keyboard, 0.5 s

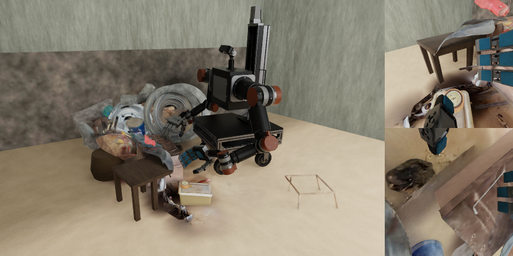R -153 844 2109, -17 98 13, 83 7 55, 129, tips -102 -39 148, -162 -198 129, -124 -205 134, -96 -224 130. L -13 811 1454, -71 45 -55, -67 -18 72, 73, tips -102 56 141, -118 146 144, -88 158 142, -59 170 138. Camera 1035, 0 34 94, 100 0 0

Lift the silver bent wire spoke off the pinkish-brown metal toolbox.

R> r2 w4 q2 L> z2
